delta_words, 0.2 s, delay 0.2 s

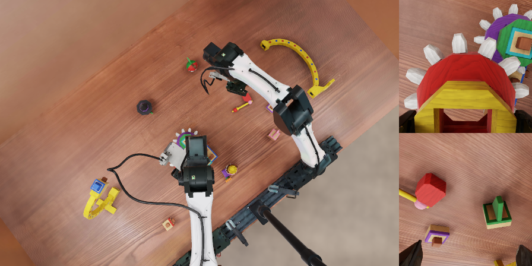R 165 1174 289, 41 91 -1, 32 -13 94, 65. L -43 1059 0, -22 97 13, 59 3 81, 56. Camera 1273, 0 100 9, 100 0 0

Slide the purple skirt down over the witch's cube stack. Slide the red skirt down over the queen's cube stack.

R right 45 down 28 away 31 tipnear 9 ccw 8 tipright 5 close 1 L right 63 down 20 away 7 cw 11 tipright 1 close 41
